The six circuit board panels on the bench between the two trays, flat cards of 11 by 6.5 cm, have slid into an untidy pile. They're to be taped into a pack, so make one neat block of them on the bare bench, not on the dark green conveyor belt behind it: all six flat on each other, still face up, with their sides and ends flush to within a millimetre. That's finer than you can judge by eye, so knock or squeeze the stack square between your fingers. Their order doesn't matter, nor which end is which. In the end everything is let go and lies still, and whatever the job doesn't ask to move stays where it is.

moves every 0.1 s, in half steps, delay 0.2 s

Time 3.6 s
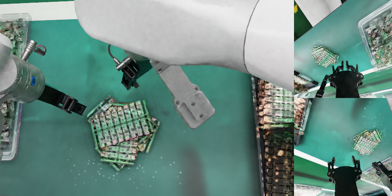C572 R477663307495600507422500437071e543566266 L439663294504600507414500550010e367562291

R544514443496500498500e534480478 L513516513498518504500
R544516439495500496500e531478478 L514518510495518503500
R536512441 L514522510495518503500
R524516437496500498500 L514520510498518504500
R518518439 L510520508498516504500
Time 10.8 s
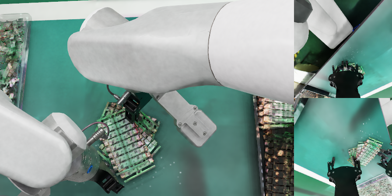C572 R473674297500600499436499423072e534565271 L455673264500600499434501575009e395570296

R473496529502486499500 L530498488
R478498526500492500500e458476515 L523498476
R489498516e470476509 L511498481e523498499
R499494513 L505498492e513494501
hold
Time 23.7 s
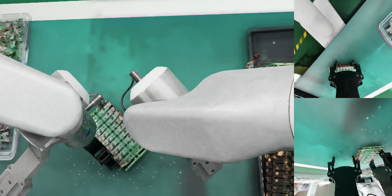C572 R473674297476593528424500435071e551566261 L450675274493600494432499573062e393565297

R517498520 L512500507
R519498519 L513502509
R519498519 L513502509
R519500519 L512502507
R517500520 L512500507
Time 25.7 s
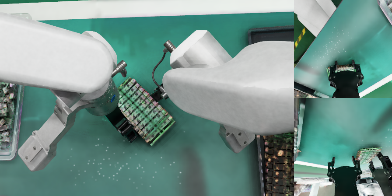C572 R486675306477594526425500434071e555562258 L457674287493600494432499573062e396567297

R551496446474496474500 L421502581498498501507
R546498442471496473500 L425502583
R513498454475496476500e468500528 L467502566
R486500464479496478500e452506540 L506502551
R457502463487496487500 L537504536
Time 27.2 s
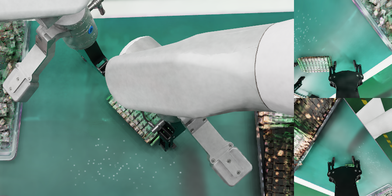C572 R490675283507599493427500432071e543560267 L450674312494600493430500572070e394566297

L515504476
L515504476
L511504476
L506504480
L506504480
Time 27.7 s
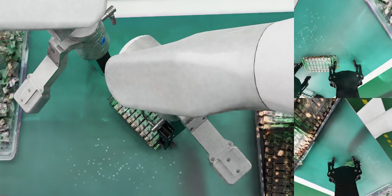C572 R490675283507599493427501432071e543560267 L455674308493600494430500572070e398564297

L507504477
L509504473
L509504470
L512504466
L513506468
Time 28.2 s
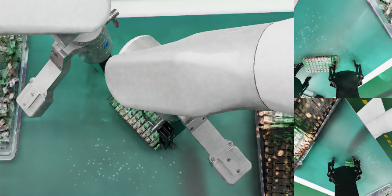C572 R490675283507599493427501431071e543560267 L456674307492600496430498572069e399563297

L511506469494500499500
L511506469494500499500
L504506476
L503506479494502499500e497510499
L503506479494502499500
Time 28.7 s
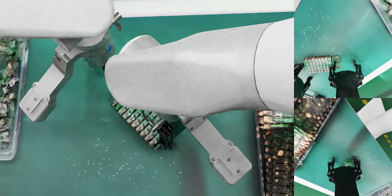C572 R490675283507599493427501431071e543560267 L457674306492600496430497571069e400563297

L502506477494500499500
L502506477494500499500
L503506479493500500500
R504496495 L491502496493502500500
R508492490 L476498515
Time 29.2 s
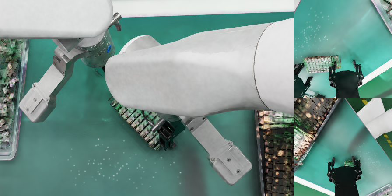C572 R490675283507599493427501431071e543560267 L457674306493600496430498571069e399564297

R509494492 L453500542
R508500495 L438504563
R505504497 L460504538
R504506495 L486504504
R502504496 L507502481
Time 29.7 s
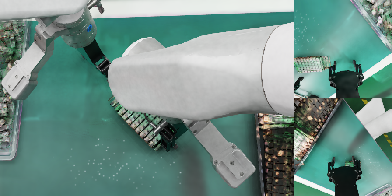C572 R491675282507600494427501432071e544559266 L448674315493600494431500572070e395564297

R502502496 L514502474e520486501
R502502496 L519502474e524484501
R502502496 L515502479
R502502496 L515502476
L516502473
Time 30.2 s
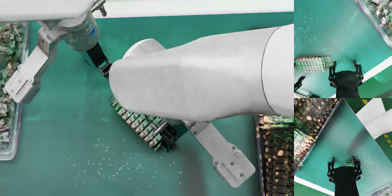C572 R491675282507600494427501432071e544560266 L451674312494600494430500571070e397562297

L516502473
L517504475
L514504477
L510504479
L509504477
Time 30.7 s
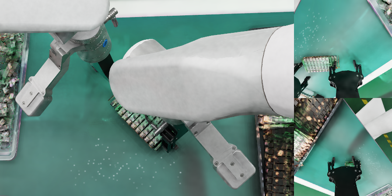C572 R491675282507600494427501432071e544560266 L456674307493600494430499571070e400562297

L508506476
L506504480
L508504476e497516499
L509506473e496518498
L508506471
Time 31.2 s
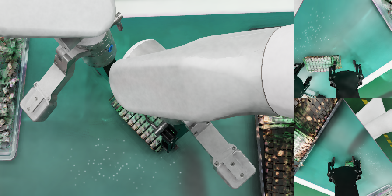C572 R491675282507600494427501432071e544560266 L458674305493600495430498571070e401562297

L506506472
L505506475
L505506475
L505506475
L505506475
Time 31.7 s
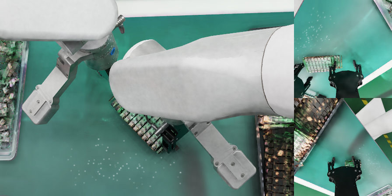C572 R491675282507600493427501431071e545560266 L458674305492600496430497571069e400564297

L505506475
L505506475
L505506475
R504496495 L491502494
R508492490 L477498512
R507494493 L445502552
R503496501 L423504580
R500500504 L446504549
R499502506 L481504507
R499502506 L507502481
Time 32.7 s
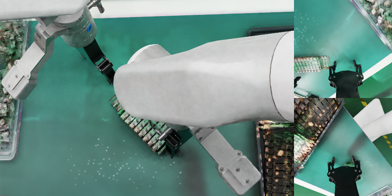C572 R493675280508599492427500432071e546559265 L449674314493600494431500572070e395564297

R499500506 L515502476e520488501
R497500507 L520502473e524486501
R497500507 L515502476
R499500506 L515502476
R498500504 L515502476
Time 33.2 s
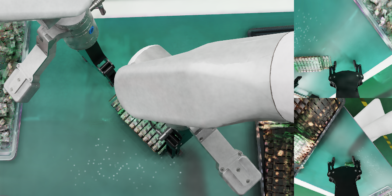C572 R493675280508599493427501431071e546559265 L451674312494600494430500571070e396562297

R498500504 L515502476
R498500504 L516502473
R498500504 L518502472
R498500504 L518504472
R498500504 L514504477
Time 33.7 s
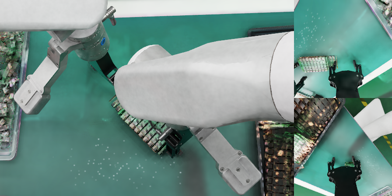C572 R493675280508599493427501431071e546559265 L455674307493600494430500571070e399562297

R498500504 L513506475
R498500504 L508506479
R498500504 L508506476
R498500504 L507506474e497518499
R498500504 L507506474e494522499
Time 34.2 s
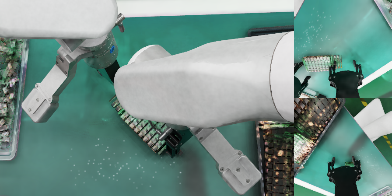C572 R493675280508599493427501431071e546559265 L458674305493600495430499571070e402562297

R498500504 L506506472
R498500504 L504506473
R498500504 L502506477
R498500504 L502506477
R498500504 L502506477
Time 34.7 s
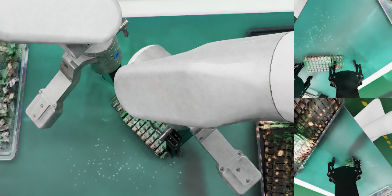C572 R493675280508599493427501431071e546559265 L460674303493600496430498571070e402565297

R498500504 L502506477
R498500504 L502506477
R498500504 L502506477
R498500504 L502506477
R498500504 L502506477
R498500504 L504506476
R498500504 L505506475
R498500504 L506506472
R498500504 L508506471
R498500504 L508506471
R498500504 L508506471e499514498
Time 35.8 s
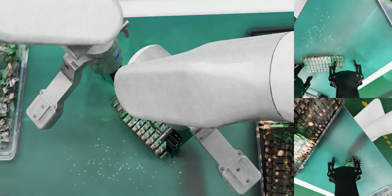C572 R493675280508599493427501431071e546559265 L460674303492600496430498571069e402565297

R498500504 L508506471e497514499
R498500504 L508506471494500499500
R498500504 L506506472494500499500
R496500505 L506506472493502497500
R496500505 L506506472492502498500
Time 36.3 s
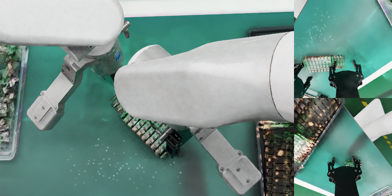C572 R493675280508599493427501431071e546559265 L460674303492600497430497571069e401565297

R497500507 L506506472492502498500
R497500507 L506506472493502500500
R496500505 L506506472493502500500
R496500505 L506506472494502499500
R497500507 L506506472493500497500
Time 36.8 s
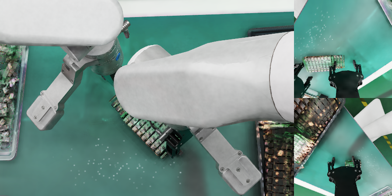C572 R493675280508599493427501431071e546559265 L460674303492600497430497571069e401566297

R497500507 L506506472492500498500
R497500507 L506506472492502498500
R497500507 L506506472493502500500
R496500505 L506506472494502499500
R496500505 L506506472494502499500
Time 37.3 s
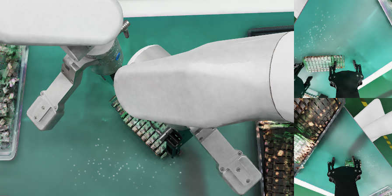C572 R493675280508599493427501431071e546559265 L460674303492600496429497571069e401566297

R497500507 L506506472492502498500
R497500507 L506506472492502498500
R497500507 L506506472494502499500
R497500507 L506506472494502499500
R496500505 L506506472493502500500
